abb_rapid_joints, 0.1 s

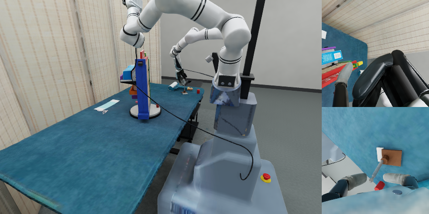R joints 78 -85 -55 -35 -12 -49 29, 343 -491 87, -51 31 -80, 40 -74 -54, 29, tips -3 94 123, -15 119 150, -15 87 76, -34 79 72, -51 80 66. L joints -76 -53 -4 -77 79 85 5, 509 47 583, 55 -72 -41, -3 -51 86, 88, tips 6 71 142, 17 149 151, 21 87 84, 37 78 73, 54 80 67. Camera 1 906 486, 34 -85 -40, -93 -37 -1
T_ROB_R: MoveAbsJ [78.0,-84.8,-55.4,-35.0,-11.7,-48.8,29.0], vmax, fine, tool0;
T_ROB_R: g_MoveTo 29.2;
T_ROB_R: Set_thumb [-2.6,93.7,123.3];
T_ROB_R: Set_index [-14.6,118.6,150.1];
T_ROB_R: Set_middle [-15.4,86.8,76.4];
T_ROB_R: Set_ring [-34.2,78.7,72.5];
T_ROB_R: Set_little [-51.4,80.2,66.2];
T_ROB_L: MoveAbsJ [-76.2,-53.3,-4.4,-77.1,79.3,84.7,4.7], vmax, fine, tool0;
T_ROB_L: g_MoveTo 87.9;
T_ROB_L: Set_thumb [5.7,70.9,142.3];
T_ROB_L: Set_index [17.2,149.3,150.7];
T_ROB_L: Set_middle [21.2,86.7,83.7];
T_ROB_L: Set_ring [37.0,77.6,72.6];
T_ROB_L: Set_little [54.4,80.3,67.3];

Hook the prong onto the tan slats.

T_ROB_R: MoveAbsJ [78.7,-85.4,-55.6,-37.1,-12.0,-46.8,30.0], vmax, fine, tool0;
T_ROB_R: g_MoveTo 25.5;
T_ROB_R: Set_thumb [-2.7,93.6,123.4];
T_ROB_R: Set_index [-14.6,118.7,150.1];
T_ROB_L: g_MoveTo 88.6;
T_ROB_L: Set_index [17.4,148.6,150.8];
T_ROB_L: Set_ring [37.0,77.7,72.5];
